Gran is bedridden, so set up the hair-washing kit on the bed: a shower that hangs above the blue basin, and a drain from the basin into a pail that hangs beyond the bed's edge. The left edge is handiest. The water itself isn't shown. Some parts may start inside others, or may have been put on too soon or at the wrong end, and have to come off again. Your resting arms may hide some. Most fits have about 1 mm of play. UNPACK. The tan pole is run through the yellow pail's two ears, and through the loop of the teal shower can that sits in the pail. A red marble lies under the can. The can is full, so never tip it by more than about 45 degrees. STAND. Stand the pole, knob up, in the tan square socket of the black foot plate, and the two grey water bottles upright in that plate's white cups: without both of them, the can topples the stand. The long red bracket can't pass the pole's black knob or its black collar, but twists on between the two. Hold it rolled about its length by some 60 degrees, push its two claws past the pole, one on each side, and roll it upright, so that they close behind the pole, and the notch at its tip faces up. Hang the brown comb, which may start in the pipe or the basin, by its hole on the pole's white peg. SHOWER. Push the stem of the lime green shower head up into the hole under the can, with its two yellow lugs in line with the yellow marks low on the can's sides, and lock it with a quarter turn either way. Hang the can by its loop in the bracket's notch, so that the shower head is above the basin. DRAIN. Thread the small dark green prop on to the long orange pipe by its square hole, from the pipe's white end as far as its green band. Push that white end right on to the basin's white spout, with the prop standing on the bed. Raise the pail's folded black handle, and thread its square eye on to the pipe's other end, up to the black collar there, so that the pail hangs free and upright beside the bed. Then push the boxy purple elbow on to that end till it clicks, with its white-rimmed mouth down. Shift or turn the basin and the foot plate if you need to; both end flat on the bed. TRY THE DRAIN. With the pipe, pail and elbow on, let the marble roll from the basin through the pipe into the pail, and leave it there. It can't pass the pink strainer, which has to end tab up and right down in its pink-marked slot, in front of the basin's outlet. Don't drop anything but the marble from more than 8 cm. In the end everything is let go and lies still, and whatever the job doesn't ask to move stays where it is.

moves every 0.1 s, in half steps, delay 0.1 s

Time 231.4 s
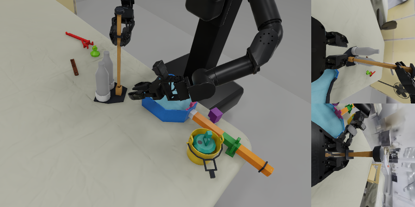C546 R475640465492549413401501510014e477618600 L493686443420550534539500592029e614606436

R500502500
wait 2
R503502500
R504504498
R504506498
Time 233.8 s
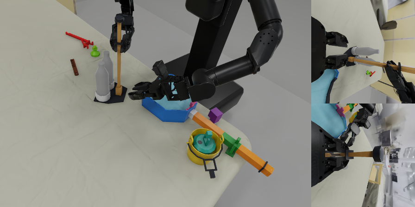C546 R475648465492549413401501510014e479620602 L493686443420550534539500592029e614606436

R501514501
R501512501
R499514501
R499516501
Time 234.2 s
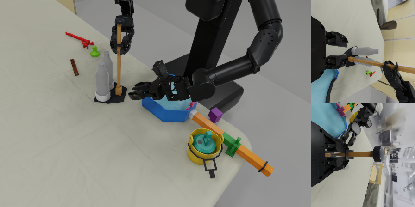C546 R475650465492549413401501510014e479620603 L493686443420550534539500592029e614606436

R499512501
R500512500
R500516500
R500514503
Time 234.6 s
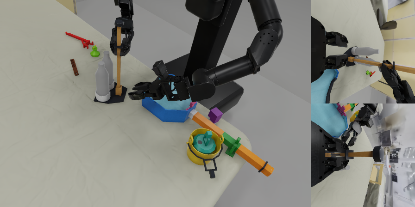C546 R475653465492549413401501510014e480620603 L493686443420550534539500592029e614606436

R499508501
R500508503
R500508503
R500508503
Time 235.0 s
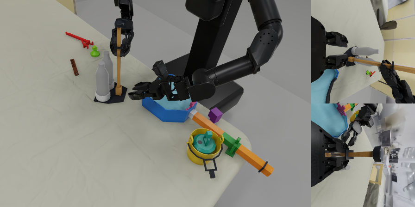C546 R475653465492548413401502510014e480621603 L493686443420550534539500592029e614606436

R500506503
R500506503
R500506503
R500506503
R501506501
R501506501
R500500500
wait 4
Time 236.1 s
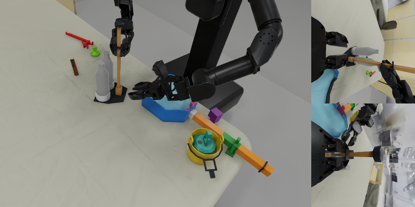C546 R475653465492549413401501510014e480621603 L493686443420550534539500592029e614606436

R500500500500500500520
R500500500500500500520
R500498500497500500517
R500492497497500500508
R500496497
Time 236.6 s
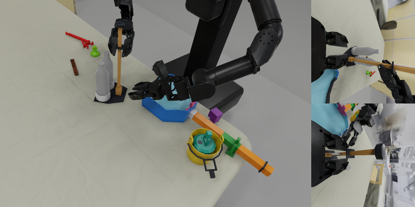C546 R475654465492549413401502510031e480621603 L493686443420550534539500592029e614606436

R500494497
R500494497
R500496497
R501486520
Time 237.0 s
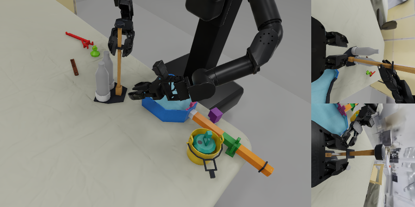C546 R475654465492549413401502510033e480620604 L493686443420550534539500592029e614606436

R504476537
R501476540
R504488523
R501490520
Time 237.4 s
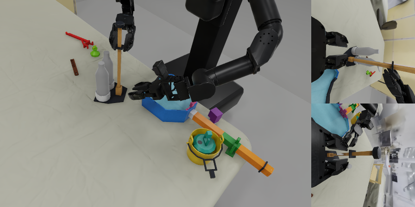C546 R476650471492549413401501510033e480618609 L493686443420550534539500592029e614606436

R502490521
R501488520
R502492516
R500492514
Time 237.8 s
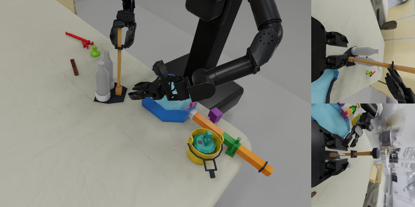C546 R476648474492549413401501510033e479616613 L493686443420550534539500592029e614606436

R500494514
R500492514
R500494514
R500496508
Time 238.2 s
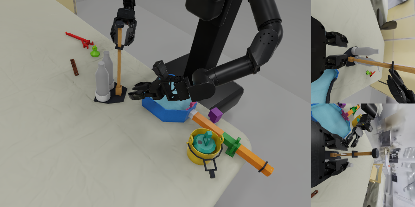C546 R476646477492549413401501510033e479614615 L493686443420550534539500592029e614606436

R502500504
hold
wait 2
R472504515509496503507
R446510529519490506507
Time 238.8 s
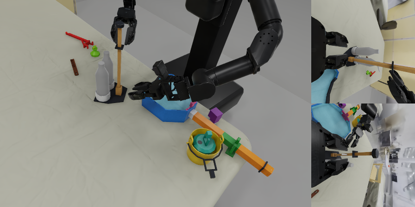C546 R476647478493550414400502509034e479612616 L493686443420550534539500592029e614606436

R436506525517494508505
R443514523517494508500
R444528527521492506500
R436532530521492506500
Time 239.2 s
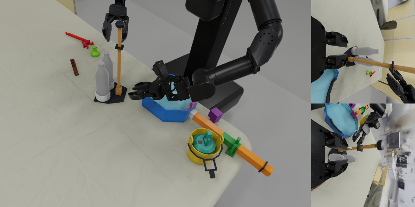C546 R466650484496561421400496502039e474606615 L493686443420550534539500592029e614606436

R439534527519492506500
R440540529521492506500
R444542530521492506500
R444540527519492506500
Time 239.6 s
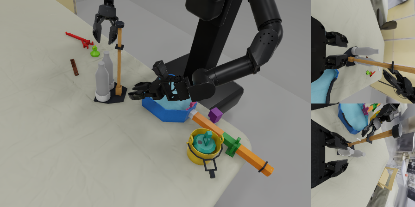C546 R454657490498571430401492494039e470602613 L493686443420550534539500592029e614606436

R446546529520492505500
R447544527520494505500
R448544526520494505500
R450546527519492504500
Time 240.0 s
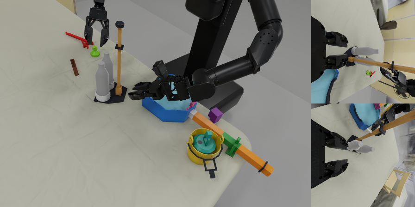C546 R443665495498580440401488487039e467599609 L493686443420550534539500592029e614606436

R450548527517492505500
R451548526517492505500e495506473
R453550524519492504500e495508470
R456550524519494504500
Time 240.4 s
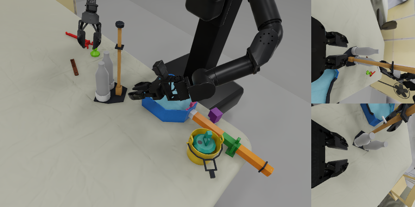C546 R433675501499587451403487479039e465599605 L493686443420550534539500592029e614606436

R453550524517494505500
R453552524517492505500
R453552527517494505500
R456554527517494505500
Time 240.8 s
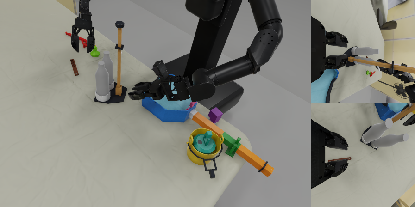C546 R424685505498592462405486472039e464600598 L493686443420550534539500592029e614606436

R458556524516494504500
R463552522514496502500
R474532516510498501500
R478526512509498503500
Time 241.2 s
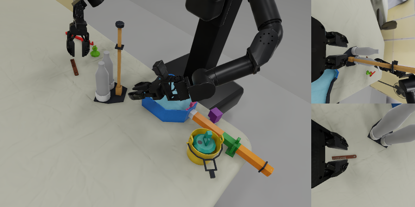C546 R416695510497596471407487467039e464601591 L493686443420550534539500592029e614606436

R479526511507496504500
R485528510507498501500
R485522510
R486516506504498501500
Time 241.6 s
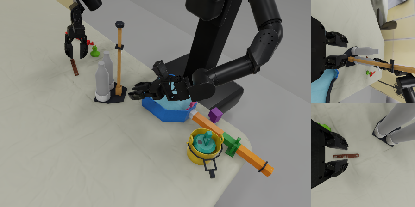C546 R413700511496597475407487465039e465603587 L493686443420550534539500592029e614606436

R488514507
R493512504504498501500
R492512506
R492512503
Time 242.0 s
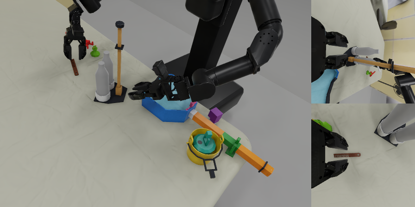C546 R411702512496597477408487463039e465603584 L493686443420550534539500592029e614606436

R492512506504500501500
R496506504
hold
hold
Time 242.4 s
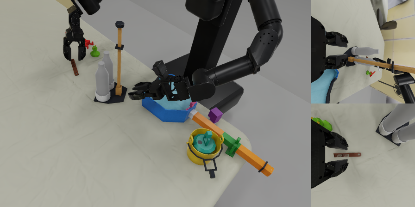C546 R410704513495598479408487463039e466604582 L493686443420550534539500592029e614606436

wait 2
R497520497
R498536493
R500540494
R499534501
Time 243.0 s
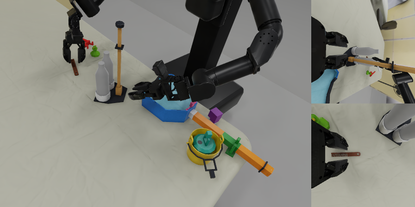C546 R410708511495598478408487462039e467605578 L493686443420550534539500592029e614606436

R497528500
R499524501
R499520501
R499518501
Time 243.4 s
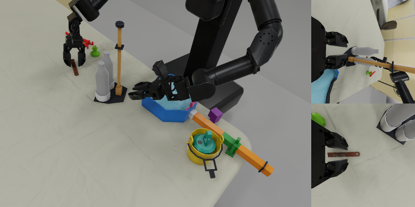C546 R409713510495598479408487462039e469608573 L493686443420550534539500592029e614606436

R500516500
R500516500
R499516501
R500510500500500500461
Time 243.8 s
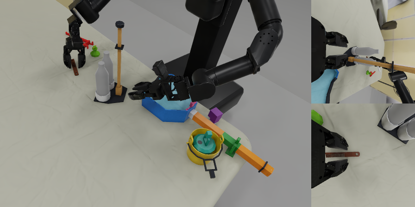C546 R409716510495598479408487462039e470609570 L493686443420550534539500592029e614606436

R499504501500500500461
R499504501500500500470
R500504503500500500479
R502504504500500500479
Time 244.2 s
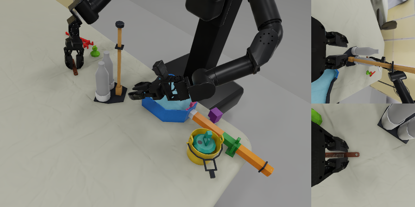C546 R409716510496598478408487462022e471609568 L493686443420550534539500592029e614606436

R502504504500500500479
R502504504
R502504504
R503504503
R502504504
R502504504
R503504503
R502504504
R502504504
R503480503 L500484500498490490500
R504458504 L500470497495480482500
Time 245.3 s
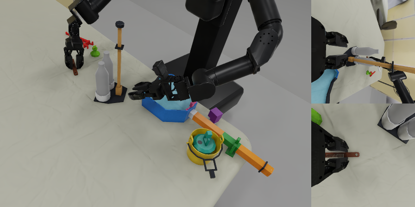C546 R409716510495598479408487462022e470608570 L493686443421552533538499593029e614606436

R514436491493500499490 L496454499494482483500
R525426479486500498490 L499456499494484483500
R525436482486500498490 L499464499495486487500
R532440483484502496490 L496466499497486489500
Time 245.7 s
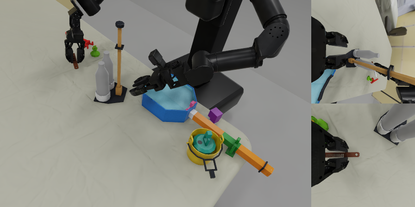C546 R411705511496597475407487465022e466605583 L493680443425563520525499597029e617599433

R538438483480504495490 L498470496497486486500
R538432486479504496490 L497464497494486486500
R527456489487500499490 L494474497496492493500
R531458488486500498490 L493486504
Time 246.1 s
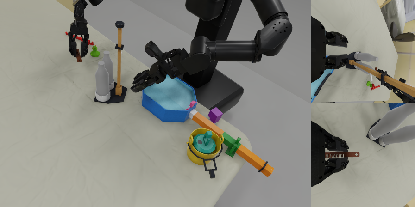C546 R418693509497593464406485469022e465601596 L493675442430571511514500599029e615596432

R541448486479504494490
R542438487476506494490e515496563
R548440484474506495490e519500562
R555444483472506495490
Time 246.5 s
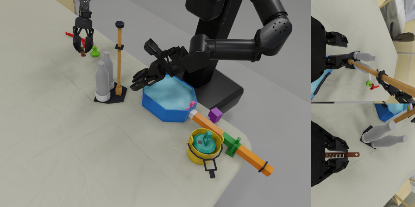C546 R425683506499587451404485475022e467600606 L493674443430571510514500599029e615596431

R548452487476506497490
R551454487474504495490
R556452487470506494490
R546462491477506495490
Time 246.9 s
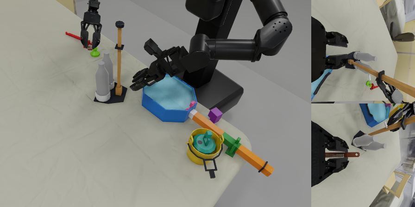C546 R436674504499576435403484483022e470598618 L493674443430571510514500599029e615596431

R552464488476504494490
R557458483470506494490
R546470491477504495490
R552472491477504495490
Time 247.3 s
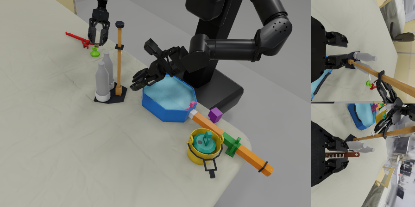C546 R446666501498563422401486491022e474595626 L493674443430571510514500599029e615596431

R556466487470508494490
R551478493476504494490
R552484494476504494490
R559478487469508493490
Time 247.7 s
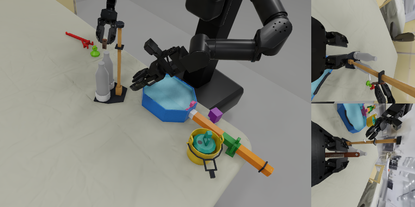C546 R455661499496547412401488498022e477594631 L493674443430571510514500599029e615596431

R551490493480504492490
R539500496487504493490
R531492491483506498490
R545498490480504495490e530542506
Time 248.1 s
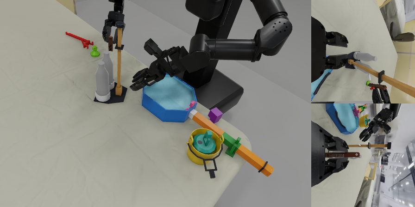C546 R463658497493533406400491504022e480597633 L493674443430571510514500599029e615596431

R541502494481504494490e534544505
R542512493476508494490
R545520490473508494490
R539528496483504492490
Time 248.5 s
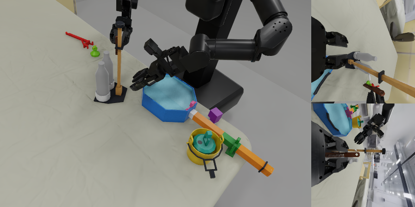C546 R473658495491517402400495509022e487607633 L493674443430571510514500599029e615596431

R521524489489504495490
R513516480489504498490
R516518480491502497490
R505510489
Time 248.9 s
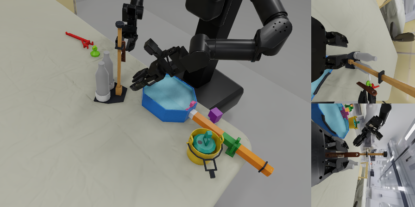C546 R478664492489509401401500511022e494617629 L493674443430571510514500599029e615596431

R498504487
R497500483
R498500482
R497500483
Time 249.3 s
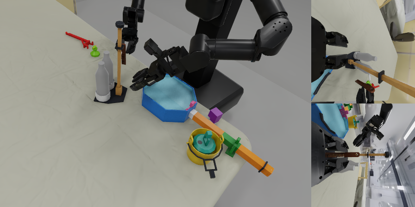C546 R479665490488508401401500512022e496621627 L493674443430571510514500599029e615596431

R497500483
R497500483
R497500489
R497498494
